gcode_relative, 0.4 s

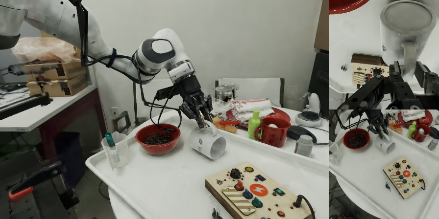R 637 -2 114, -6 -57 -82, 100 -10 0, 28. Camera 159 -362 425, 60 70 -39, 74 -67 -8

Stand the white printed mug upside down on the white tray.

G91 G1 X-0.1 Y0.5 Z-0.5 A0.1 B0.1 C-0.2 S25.1
